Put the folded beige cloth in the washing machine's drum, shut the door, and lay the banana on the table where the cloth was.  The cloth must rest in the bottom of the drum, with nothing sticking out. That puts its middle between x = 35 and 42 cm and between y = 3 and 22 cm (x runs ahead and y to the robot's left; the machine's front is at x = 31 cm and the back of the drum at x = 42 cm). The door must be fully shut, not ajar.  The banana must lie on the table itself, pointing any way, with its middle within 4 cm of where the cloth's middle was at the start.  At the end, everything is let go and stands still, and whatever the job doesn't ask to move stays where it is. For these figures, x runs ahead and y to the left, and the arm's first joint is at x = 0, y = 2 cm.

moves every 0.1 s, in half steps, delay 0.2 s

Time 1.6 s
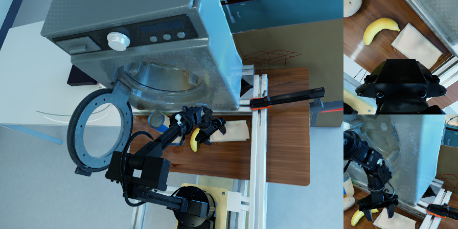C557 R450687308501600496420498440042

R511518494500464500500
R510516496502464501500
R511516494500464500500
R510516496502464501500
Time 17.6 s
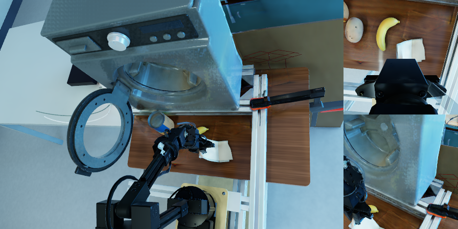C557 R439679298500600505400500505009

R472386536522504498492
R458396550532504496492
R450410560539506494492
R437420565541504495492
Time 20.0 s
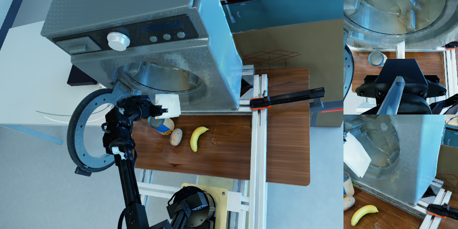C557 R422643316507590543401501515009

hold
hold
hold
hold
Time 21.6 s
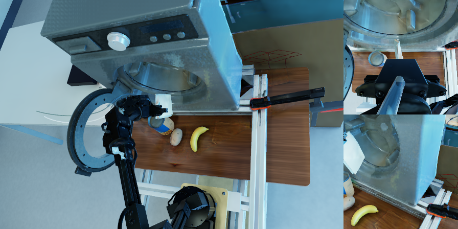C557 R422643316507590543401500515009

hold
hold
hold
hold
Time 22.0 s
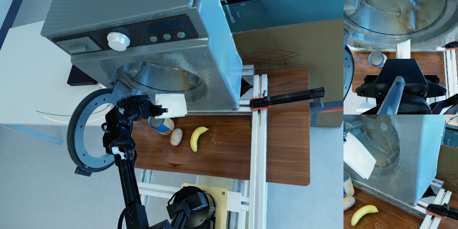C557 R422643316507590543401500515009

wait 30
R503504529504500500492
R507506559507500499492
R508510572505500498492
R504510543
R501520541501500498492
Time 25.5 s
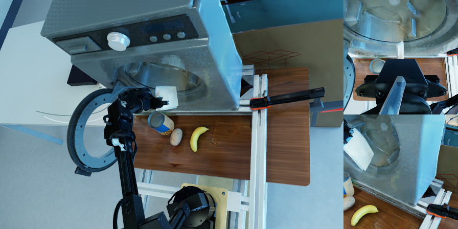C557 R423643322507588547401499516009

R499528556503500497492
R502532555
R497544544
R492554542
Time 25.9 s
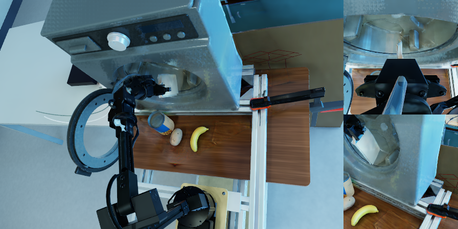C557 R423647334507587549401499516009

R491546527496500500492
R490546526
R487552533496500500492
R490546524
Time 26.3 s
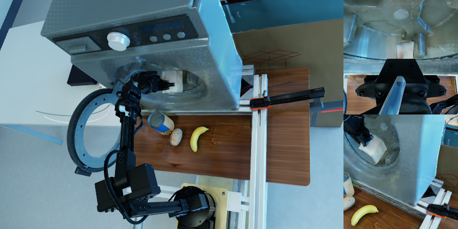C557 R422655341508587549401501515009

R489540522494500500492
R487538523494500500492
R487540521494500500492
R491526512
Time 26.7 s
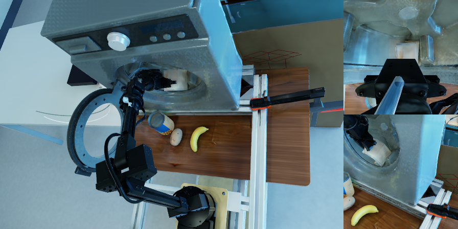C557 R419664348507588547401500515009

R492520510496500500492
R492520510
R492520510496500500492
R491518507
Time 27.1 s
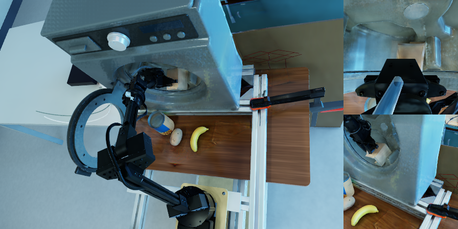C557 R418668351508589545401501516009

R491516507496500500492
R491514507
R490514504496500500492
R490514503
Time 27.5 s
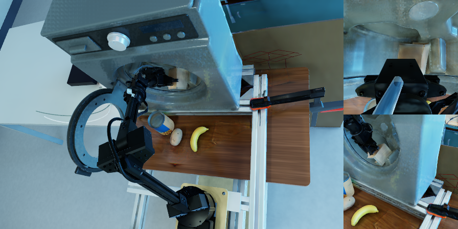C557 R418671353508590543401501516009

R490512503
R494508500
R495506496
R495506496
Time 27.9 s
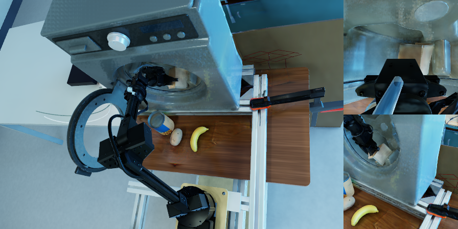C557 R417672354508590542401501515009

R495504496
R495504496
R496504499
R496502499
hold
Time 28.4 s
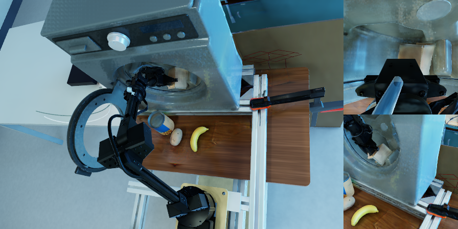C557 R416673354508590542401501515009

hold
hold
hold
R500500500498500499514
R500500500498500499512
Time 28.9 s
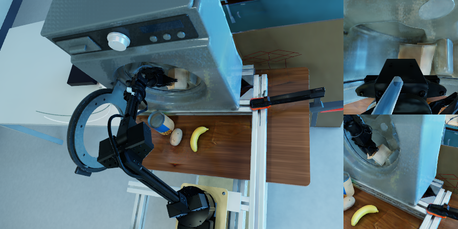C557 R416673354507590542401501515009

R501502498500500500509
hold
hold
hold
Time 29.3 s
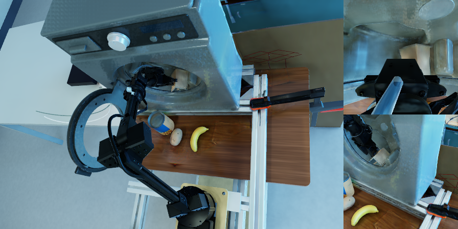C557 R416673354507591542401501516020

hold
hold
hold
hold
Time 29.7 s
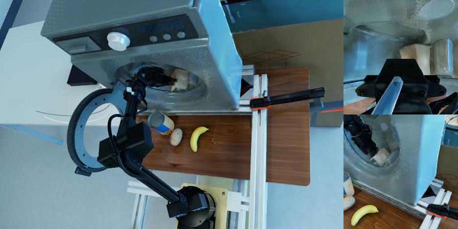C557 R416673354507591542401501516020

hold
R502456479506500500500
R502414458513500501500
R493420443509500504500
R487450435504502506500
R489470431500502506500
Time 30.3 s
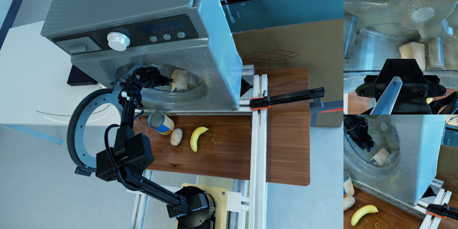C557 R416663349506589546401499516020

R491478451
R488476454500500506500
R484472444499502508500
R478462437501500509500
